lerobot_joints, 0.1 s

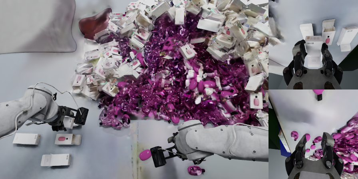R joints 3 -44 -31 -121 -33 -20 64, 265 -164 80, 0 0 -100, 96 27 0, 53. L joints 11 -28 8 -98 48 -51 -47, 372 329 90, 0 -1 -100, -99 12 0, 51. Camera 196 16 805, 43 0 -90, 0 -100 0
{"right_j1.pos": 3.1, "right_j2.pos": -44.3, "right_j3.pos": -30.5, "right_j4.pos": -120.7, "right_j5.pos": -33.4, "right_j6.pos": -20.2, "right_j7.pos": 64.5, "right_grip.pos": 44, "left_j1.pos": 11.1, "left_j2.pos": -28.1, "left_j3.pos": 8.3, "left_j4.pos": -97.6, "left_j5.pos": 48.1, "left_j6.pos": -50.8, "left_j7.pos": -46.9, "left_grip.pos": 43}

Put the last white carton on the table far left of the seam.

{"right_j1.pos": -1.4, "right_j2.pos": -52.3, "right_j3.pos": -26.6, "right_j4.pos": -119.0, "right_j5.pos": -32.5, "right_j6.pos": -18.2, "right_j7.pos": 68.2, "right_grip.pos": 45, "left_j1.pos": 11.2, "left_j2.pos": -23.6, "left_j3.pos": 7.7, "left_j4.pos": -90.4, "left_j5.pos": 56.3, "left_j6.pos": -56.2, "left_j7.pos": -36.1, "left_grip.pos": 41}
